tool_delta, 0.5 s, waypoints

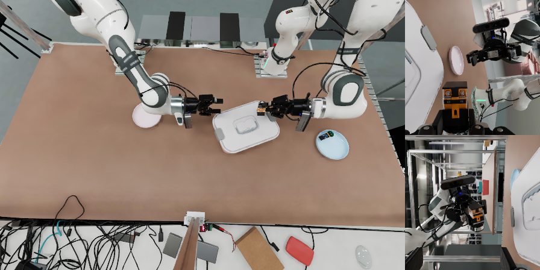R 92 634 356, 100 1 -3, -1 100 0, 89. L 293 652 363, -93 31 18, -26 -94 23, 32. Camera 933, 0 95 33, 100 0 0

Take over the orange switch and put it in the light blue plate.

R500500500500500500500 L489403309545465533468
